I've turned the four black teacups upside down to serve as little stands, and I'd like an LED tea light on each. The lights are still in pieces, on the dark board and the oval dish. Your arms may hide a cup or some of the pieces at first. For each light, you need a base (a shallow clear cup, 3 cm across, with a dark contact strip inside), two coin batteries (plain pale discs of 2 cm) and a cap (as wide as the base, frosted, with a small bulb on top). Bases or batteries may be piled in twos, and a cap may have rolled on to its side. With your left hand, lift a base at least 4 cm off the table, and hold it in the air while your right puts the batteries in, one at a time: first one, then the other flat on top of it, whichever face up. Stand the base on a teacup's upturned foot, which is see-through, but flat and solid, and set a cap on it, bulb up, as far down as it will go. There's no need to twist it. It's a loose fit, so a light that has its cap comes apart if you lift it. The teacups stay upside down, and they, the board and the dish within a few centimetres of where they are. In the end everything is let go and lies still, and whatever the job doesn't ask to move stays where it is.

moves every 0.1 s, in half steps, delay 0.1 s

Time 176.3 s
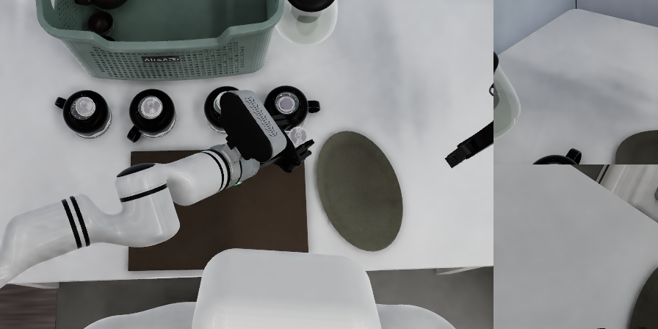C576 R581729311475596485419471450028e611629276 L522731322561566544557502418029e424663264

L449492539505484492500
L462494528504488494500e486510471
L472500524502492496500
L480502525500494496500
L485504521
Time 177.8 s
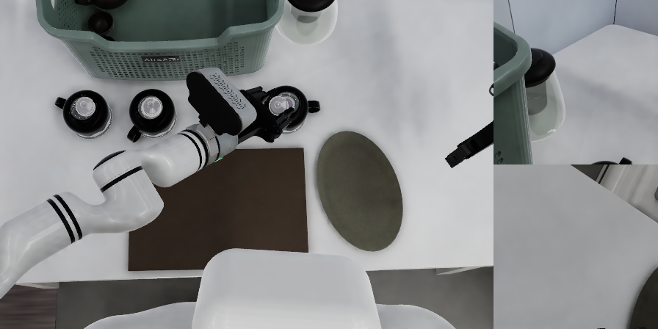C576 R581729311475596485419471450028e611629276 L514732334560560553566500425029e424665261

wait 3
L506510502
L510518507
L511514509
L512508507
L510504507
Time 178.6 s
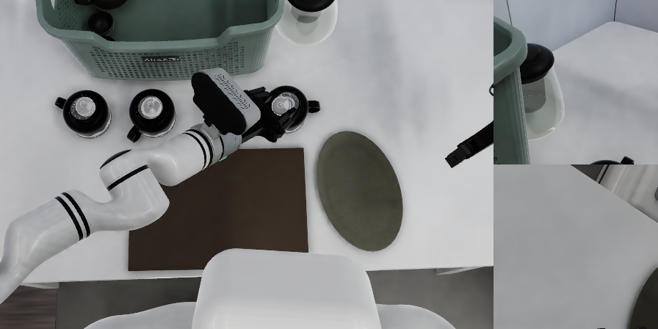C576 R581729311475596485419471450028e611629276 L516735335560561552566501425029e426665262

L508504505
L508500505
L508500507
L508500507
L506500506
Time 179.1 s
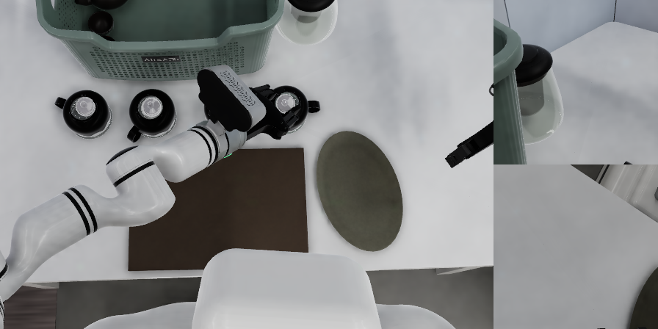C576 R581729311475596485419471450028e611629276 L517736336560561552565501424029e428665263

L504500504
L504502502
L504504502
hold
L500502500
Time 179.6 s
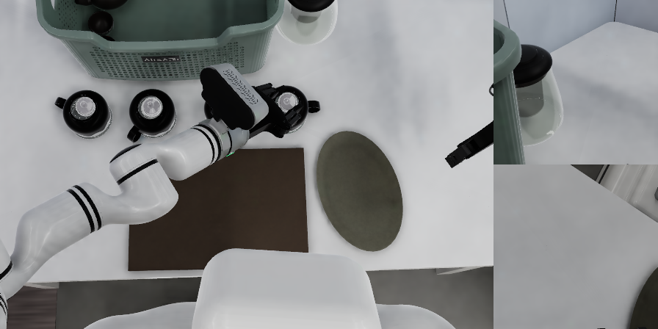C576 R581729311475596485419471450028e611629276 L518736337560560552565501424029e429665264

L500502500
L500504500498498502500
L502502500494498506500
L504500502494500506500
L502500502493500508500
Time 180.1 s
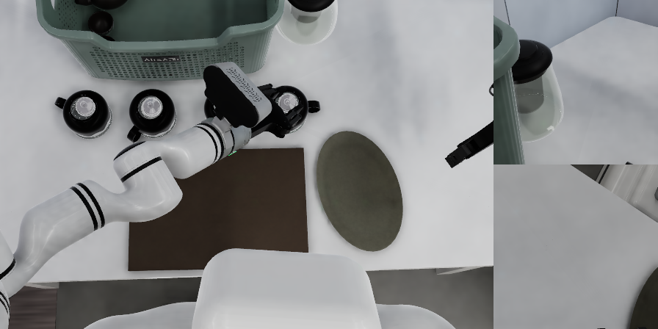C576 R581729311475596485419471450028e611629276 L519737337558563551566500425029e430665265

L496502504493500508500
L498502504493500508500
L496502504493500508500
L498500504493500508500
L498500504495498508500
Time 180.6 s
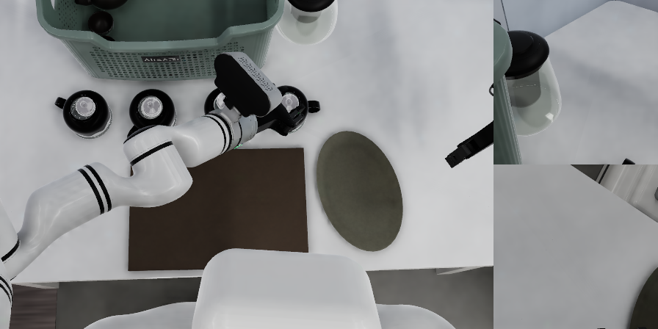C576 R581729311475596485419471450028e611629276 L519737337555569547566500425029e431662270

L500502504495500508500
L502500502493500508500e510478529
L500500502493500508500e512476531
L496500506498500506500
L496500504
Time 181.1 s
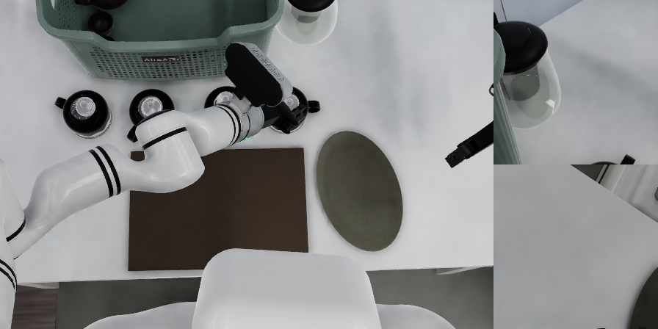C576 R581729311475596485419471450028e611629276 L519738337550575543566500425029e434658275

L496500502
L498500504
hold
hold
hold
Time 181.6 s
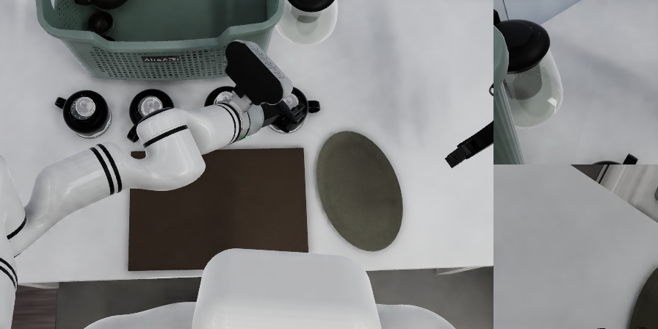C576 R581729311475596485419471450028e611629276 L519738337549576543566500425029e434657276

hold
L500500500500500500514
L500500500500500500512
L500500500500500500508
hold
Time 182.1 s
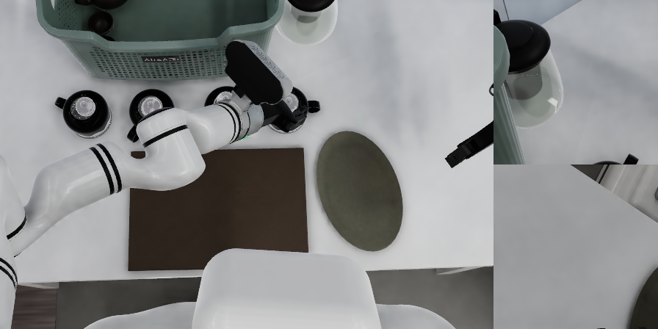C576 R581729311475596485419471450028e611629276 L519738338549575543566500425040e434657276

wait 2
L494482494
L487466487
L479464483
L471472478
L464486462504500496500
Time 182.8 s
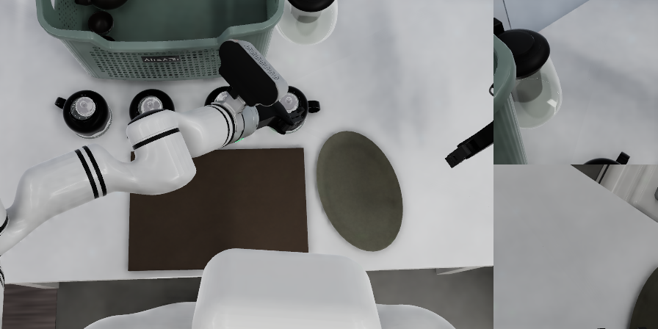C576 R581729311475596485419471450028e611629276 L516732334550575543566500425040e429657274

L457498449506500494500
L463508455
L467504458502498494500e462524435
L467502454504500494500e461524423
L463508455502498494500
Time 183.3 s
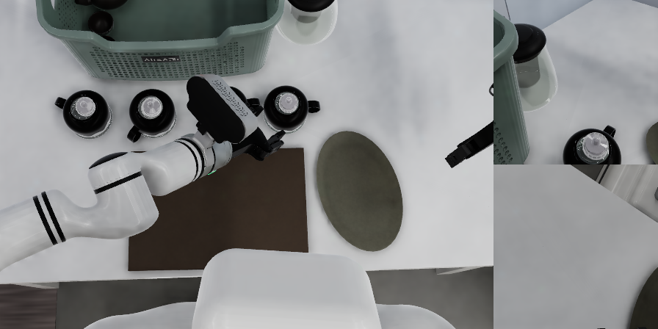C576 R581729311475596485419471450028e611629276 L508731324553571546565500424040e418661262

L479502477
L481504479
L485500477504500498500
L484502475e489512451
L485502479500500498500
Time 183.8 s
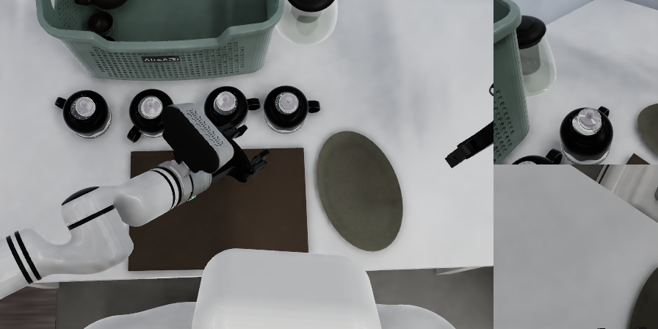C576 R581729311475596485419471450028e611629276 L502731317554569548565501424040e412663251

L491500485
L491502487502498498500
L493502488e500508468
L495502486
L497498490500500496500
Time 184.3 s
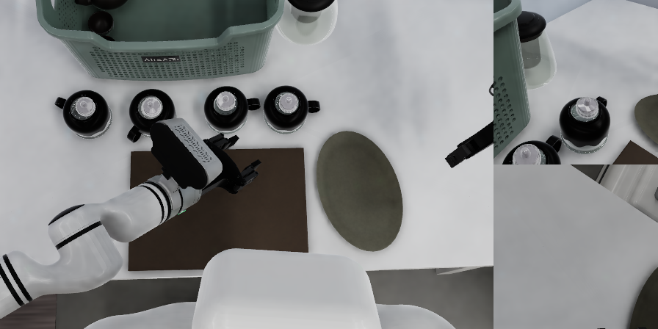C576 R581729311475596485419471450028e611629276 L500732313555568549566501425040e411664244

L497498490
L494502494e501504482
Le505506486
hold
hold
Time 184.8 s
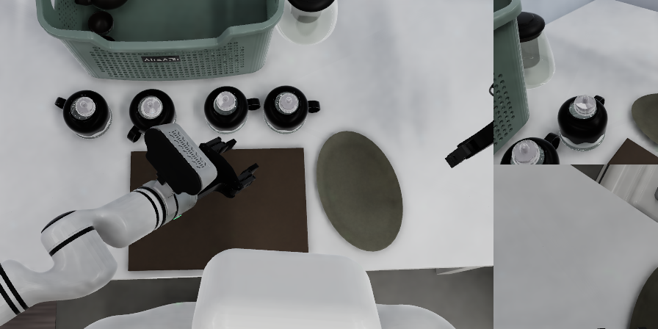C576 R581729311475596485419471450028e611629276 L499732312556567549566501425040e410664240

hold
hold
hold
hold
hold
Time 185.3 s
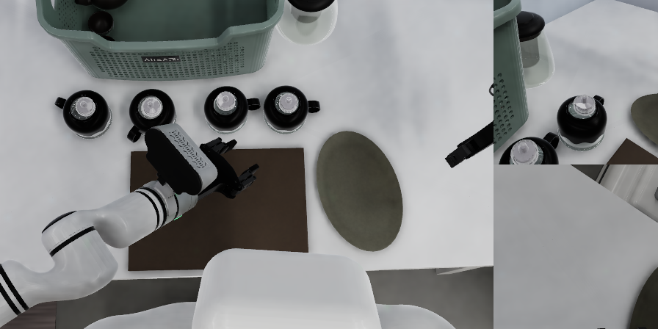C576 R581729311475596485419471450028e611629276 L499732312556567549566500425040e411665240

hold
hold
hold
hold
hold
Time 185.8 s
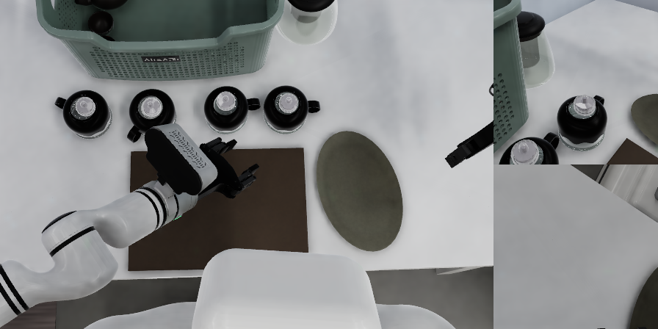C576 R581729311475596485419471450028e611629276 L499732312556567549566500425040e411665240

hold
hold
hold
hold
hold
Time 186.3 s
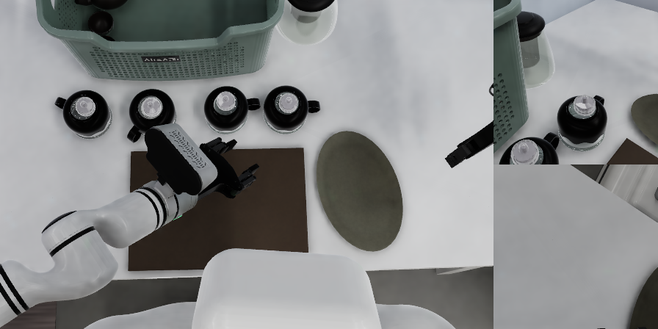C576 R581729311475596485419471450028e611629276 L499732312556567549566500425040e411665240

done
